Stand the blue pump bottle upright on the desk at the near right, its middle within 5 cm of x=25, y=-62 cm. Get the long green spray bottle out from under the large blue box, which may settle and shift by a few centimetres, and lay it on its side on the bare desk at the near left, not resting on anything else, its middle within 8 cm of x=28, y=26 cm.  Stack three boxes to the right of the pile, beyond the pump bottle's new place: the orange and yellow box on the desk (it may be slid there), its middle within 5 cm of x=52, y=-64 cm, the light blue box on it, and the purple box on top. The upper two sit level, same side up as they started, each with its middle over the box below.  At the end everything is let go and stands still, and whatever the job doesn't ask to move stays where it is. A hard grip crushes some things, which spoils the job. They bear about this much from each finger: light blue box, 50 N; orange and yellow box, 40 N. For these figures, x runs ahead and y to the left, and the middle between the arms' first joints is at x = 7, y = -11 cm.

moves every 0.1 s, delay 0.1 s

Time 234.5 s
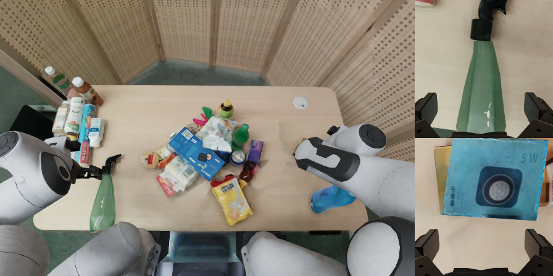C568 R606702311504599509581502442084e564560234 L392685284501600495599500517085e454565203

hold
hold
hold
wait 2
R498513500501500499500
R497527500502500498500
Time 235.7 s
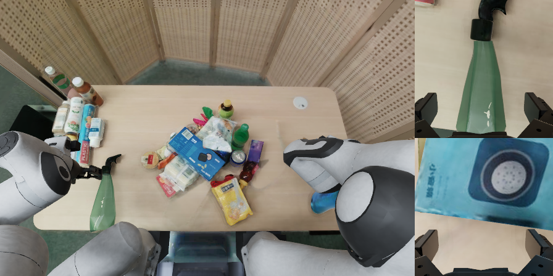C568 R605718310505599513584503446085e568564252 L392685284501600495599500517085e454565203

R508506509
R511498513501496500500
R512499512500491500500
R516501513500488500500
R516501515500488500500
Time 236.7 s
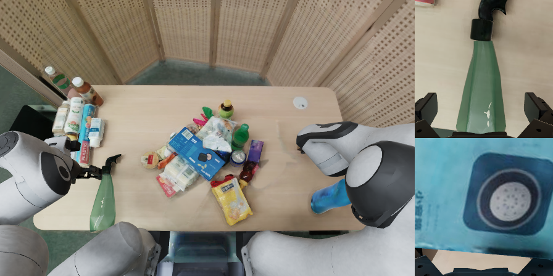C568 R617721323501599514597502476085e576570260 L392685284501600495599500517085e454565203

R502500504
hold
hold
hold
hold
R499492494
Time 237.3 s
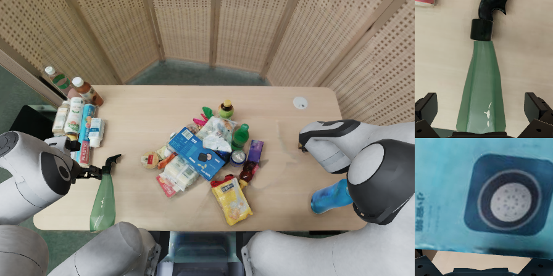C568 R618721325500599514598503479085e577570260 L392685284501600495599500517085e454565203

R498483489
R497467489
R497458493
R486458497499500503500
R474463496499501505500
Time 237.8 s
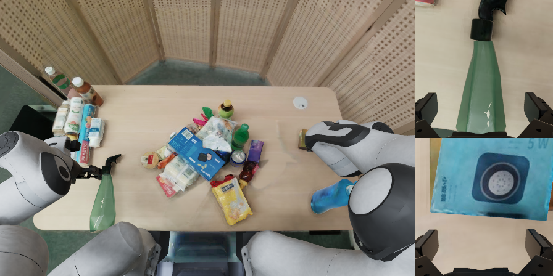C568 R617707322500599515598503479085e571564249 L392685284501600495599500517085e454565203

R455481497499501508495
R442494498499501510495
R436504500499501511494
R439501501500502511500
R440498500500502512495
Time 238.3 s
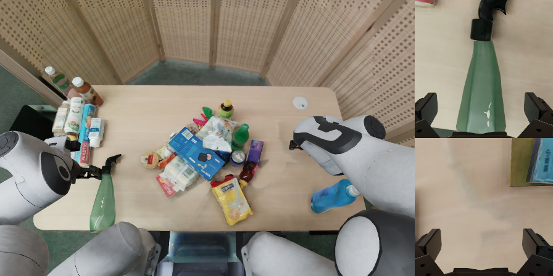C568 R591701320485598512596518477079e562560238 L392685284501600495599500517085e454565203

R439499499499501512500
R441500500499501511495
R443500501500501510500
R457499501500501508500
R469499500500501506500
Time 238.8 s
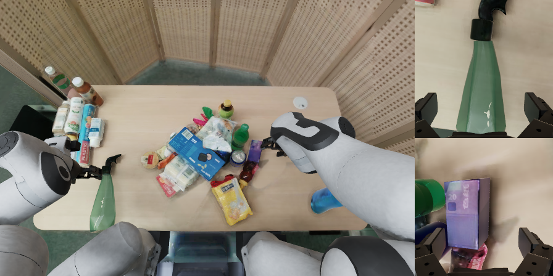C568 R560701319466594511590535474072e557560235 L392685284501600495599500517085e454565203

R487499500500501503500
R495499500
hold
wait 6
R492511502
R485521504
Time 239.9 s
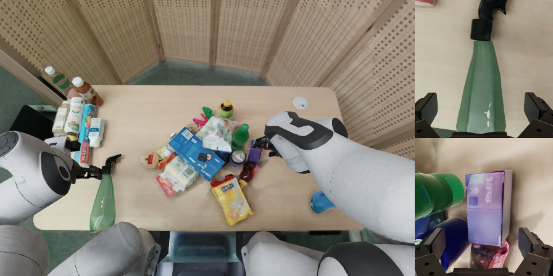C568 R554701319462592511588539474072e556560236 L392685284501600495599500517085e454565203

R488529504
R495526504
R500522503
R500523502
R501521502500499496500
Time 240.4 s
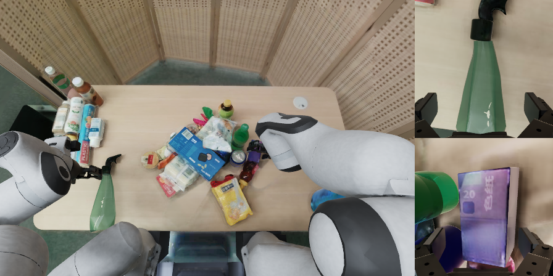C568 R550713320462592511588539473072e557563248 L392685284501600495599500517085e454565203

R504517501499499493500
R509509499495500483500
R515504495491500475500
R515501496492500474500
R515500495493500477500
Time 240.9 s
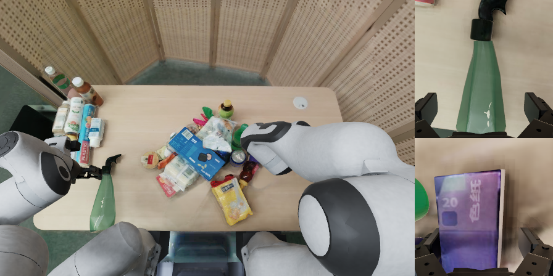C568 R554719319483598504595517473072e556565255 L392685284501600495599500517085e454565203

R512500498496500484500
R506500499498500490500
R502500499500500496500
hold
hold
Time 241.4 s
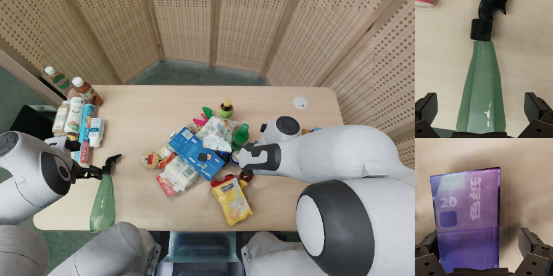C568 R557719318500600500596500472072e555564254 L392685284501600495599500517085e454565203

hold
hold
R499500500500500500460
R499500500500500500460
R500500500500500500460
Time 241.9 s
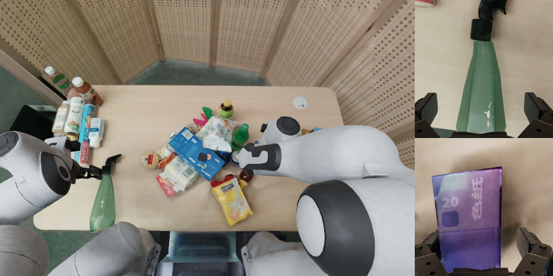C568 R557719318500600500596500473064e555564254 L392685284501600495599500517085e454565203

R500500500500501500460
R500500500500501500460
R500501500499500500460
R505485499499500500460
R509469498500500500460
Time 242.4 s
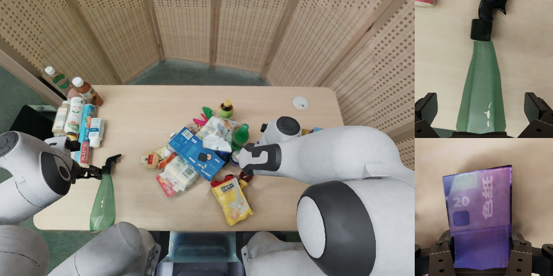C568 R557718318500600500596500472043e555564251 L392685284501600495599500517085e454565203

R518454498
R523454496
R540467504499499499490
R553477511
R564487515499498500490
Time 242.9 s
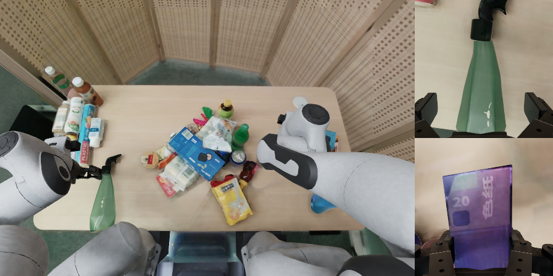C568 R571699319500600501596500473043e561559232 L392685284501600495599500517085e454565203

R563491515499497500490
R562493517
R562493517499498500490
R561492517
R560491516499498501490
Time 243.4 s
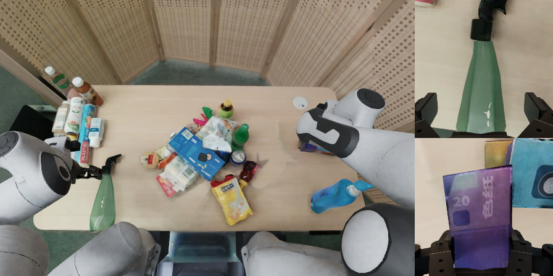C568 R605693328501600501597500476043e565561241 L392685284501600495599500517085e454565203

R546494513
R533496510499499500490
R513499505
R503500502
hold
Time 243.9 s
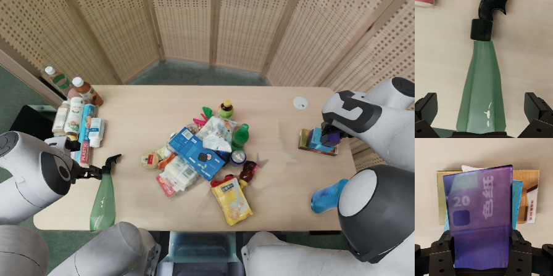C568 R623691333501600500598499478043e568564250 L392685284501600495599500517085e454565203

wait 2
R499509500
R499518500
R500521500
R501515501
R501504501
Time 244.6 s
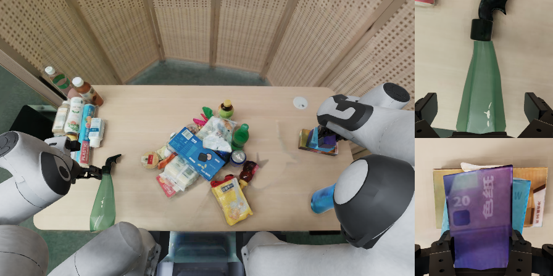C568 R622697332500600499598499478043e568565254 L392685284501600495599500517085e454565203

hold
hold
hold
R500500500500500500535
R500500500500500500535
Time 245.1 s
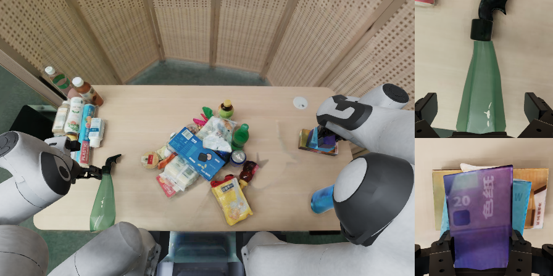C568 R622698333500600500598500478043e568566255 L392685284501600495599500517085e454565203

R500500500500500500535
R500500500500500500528
R500485499500500500522
R500470499500500500513
R500451498500500500508
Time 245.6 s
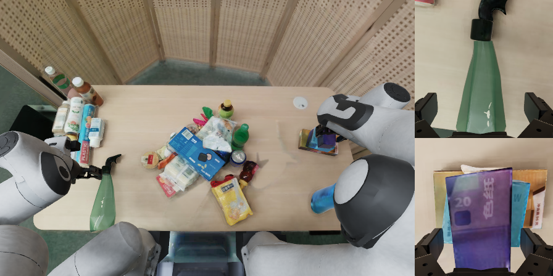C568 R622694333500600500598500479078e568565252 L392685284501600495599500517085e454565203

R500445498
R500457498499500500505
R499470498
R499489499
R499497499
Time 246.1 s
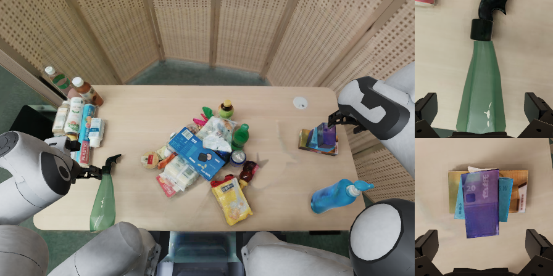C568 R622673333500600500598500479085e567561239 L392685284501600495599500517085e454565203

hold
hold
hold
hold
hold
hold
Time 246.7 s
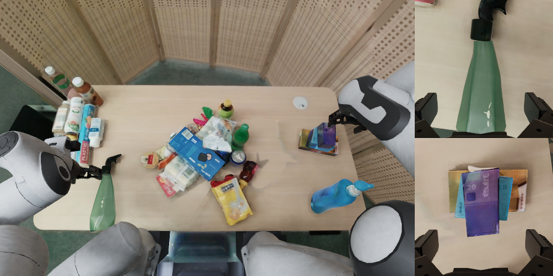C568 R622673333500600500598500479085e567561239 L392685284501600495599500517085e454565203

hold
hold
hold
hold
hold
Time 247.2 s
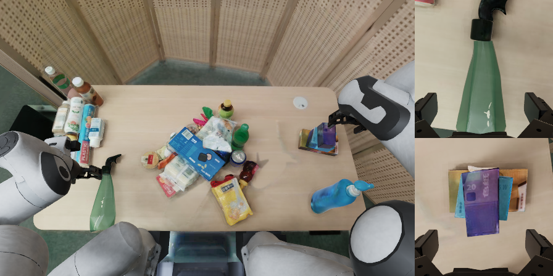C568 R622673333500600500598500479085e567561239 L392685284501600495599500517085e454565203

hold
hold
hold
hold
hold
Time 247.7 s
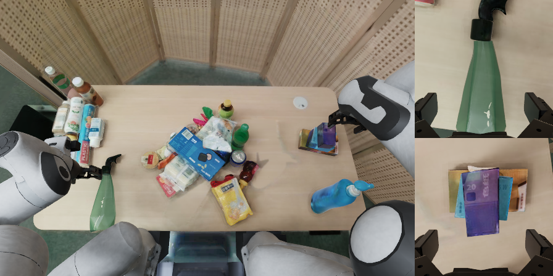C568 R622673333500600500598500479085e567561239 L392685284501600495599500517085e454565203

done
